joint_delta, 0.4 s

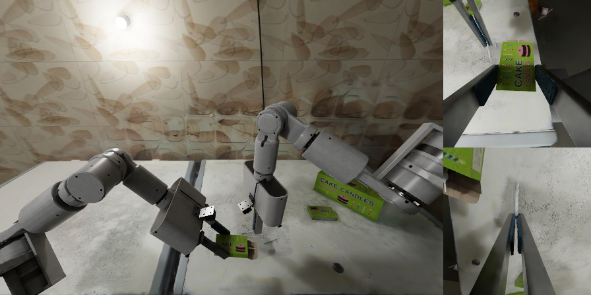R joints -1 98 32 -51 68 113 -53, 438 -98 56, 0 1 -100, 96 29 0, 3. L joints -146 -87 149 -107 -66 79 6, 373 -2 81, -4 -70 -71, -100 5 1, 51. Torso joints 87. Base. Camera 50 1 504, 90 0 -44, 0 -100 -1

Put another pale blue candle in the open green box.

R499489510477512503529497 L500500500500500500500497
